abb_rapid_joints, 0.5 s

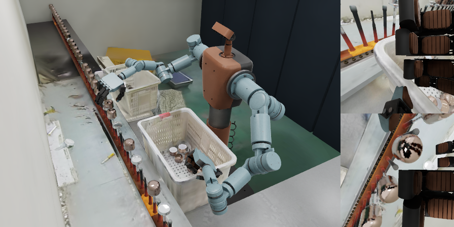R joints 159 -86 53 51 -142 29 -22, 643 -208 394, 5 -22 -97, -100 -8 -3, 91, tips -75 -59 118, -99 -161 117, -77 -177 113, -14 -82 62, 5 -92 53. L joints -125 -40 -75 48 -118 -126 -32, 361 421 285, 60 -4 -80, -3 -100 2, 5, tips -72 83 99, -71 112 107, -37 87 74, -12 82 61, 8 91 53. Camera 784 1241 1264, -28 -78 -56, -94 34 0
T_ROB_R: MoveAbsJ [158.7,-85.9,53.4,51.3,-141.8,28.6,-21.5], vmax, fine, tool0;
T_ROB_R: g_MoveTo 91.3;
T_ROB_R: Set_thumb [-75.3,-58.8,117.7];
T_ROB_R: Set_index [-99.0,-161.2,117.2];
T_ROB_R: Set_middle [-77.1,-177.1,112.7];
T_ROB_R: Set_ring [-14.1,-81.7,62.0];
T_ROB_R: Set_little [5.3,-92.2,53.3];
T_ROB_L: MoveAbsJ [-125.0,-40.1,-75.0,48.3,-118.1,-126.3,-31.6], vmax, fine, tool0;
T_ROB_L: g_MoveTo 4.6;
T_ROB_L: Set_thumb [-72.1,83.4,99.5];
T_ROB_L: Set_index [-71.1,112.4,106.9];
T_ROB_L: Set_middle [-37.3,86.5,74.5];
T_ROB_L: Set_ring [-12.1,82.3,60.8];
T_ROB_L: Set_little [8.5,91.5,52.6];

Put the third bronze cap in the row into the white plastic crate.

T_ROB_R: MoveAbsJ [156.9,-86.3,52.7,48.1,-139.2,24.3,-25.0], vmax, fine, tool0;
T_ROB_R: g_MoveTo 92.9;
T_ROB_R: Set_thumb [-75.2,-59.3,117.5];
T_ROB_R: Set_index [-98.8,-160.8,117.3];
T_ROB_R: Set_middle [-76.9,-176.7,112.8];
T_ROB_R: Set_ring [-14.1,-82.0,62.6];
T_ROB_R: Set_little [5.4,-92.3,53.6];
T_ROB_L: g_MoveTo 0.0;
T_ROB_L: Set_index [-71.0,112.1,106.7];
T_ROB_L: Set_middle [-37.3,86.7,74.7];
T_ROB_L: Set_ring [-12.1,82.4,60.9];
T_ROB_L: Set_little [8.5,91.6,52.8];
